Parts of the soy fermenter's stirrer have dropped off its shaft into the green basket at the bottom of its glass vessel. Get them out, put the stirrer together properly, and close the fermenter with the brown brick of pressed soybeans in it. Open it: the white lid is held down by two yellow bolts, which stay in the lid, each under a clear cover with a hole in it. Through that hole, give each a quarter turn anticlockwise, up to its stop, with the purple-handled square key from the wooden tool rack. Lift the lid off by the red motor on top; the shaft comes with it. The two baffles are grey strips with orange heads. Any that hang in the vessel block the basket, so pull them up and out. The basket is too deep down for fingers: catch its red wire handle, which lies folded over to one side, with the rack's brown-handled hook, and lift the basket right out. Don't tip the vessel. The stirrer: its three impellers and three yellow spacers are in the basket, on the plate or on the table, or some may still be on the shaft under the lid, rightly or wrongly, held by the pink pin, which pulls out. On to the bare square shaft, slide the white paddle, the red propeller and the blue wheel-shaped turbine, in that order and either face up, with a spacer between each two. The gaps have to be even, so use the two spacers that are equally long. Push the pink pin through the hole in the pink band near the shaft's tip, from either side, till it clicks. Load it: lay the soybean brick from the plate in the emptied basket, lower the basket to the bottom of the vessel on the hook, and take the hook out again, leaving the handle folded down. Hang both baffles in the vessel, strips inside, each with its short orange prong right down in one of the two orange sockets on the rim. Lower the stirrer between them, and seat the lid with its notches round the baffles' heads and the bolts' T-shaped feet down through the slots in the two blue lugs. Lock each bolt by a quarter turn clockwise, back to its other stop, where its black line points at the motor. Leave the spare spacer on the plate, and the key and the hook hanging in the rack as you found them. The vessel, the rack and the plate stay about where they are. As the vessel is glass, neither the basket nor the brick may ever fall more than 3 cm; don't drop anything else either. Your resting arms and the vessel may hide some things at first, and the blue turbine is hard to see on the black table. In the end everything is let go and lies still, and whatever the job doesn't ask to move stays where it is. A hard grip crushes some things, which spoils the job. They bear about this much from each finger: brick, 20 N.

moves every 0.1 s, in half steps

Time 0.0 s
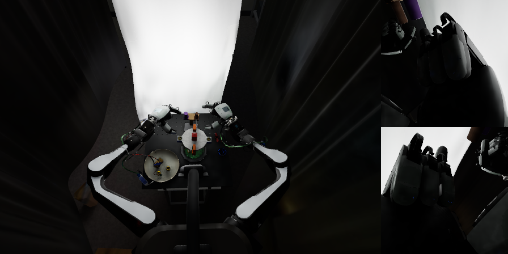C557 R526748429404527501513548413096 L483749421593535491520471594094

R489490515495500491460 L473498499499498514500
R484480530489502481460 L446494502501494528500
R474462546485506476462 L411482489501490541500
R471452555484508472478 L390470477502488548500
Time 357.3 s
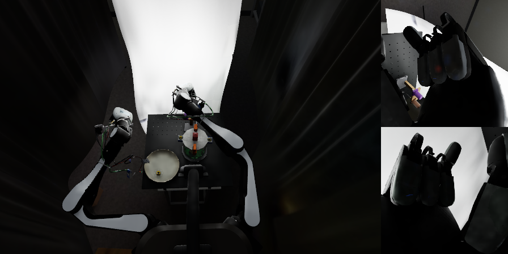C557 R498730436475597503490501400039 L412736400501600500496500600028

done
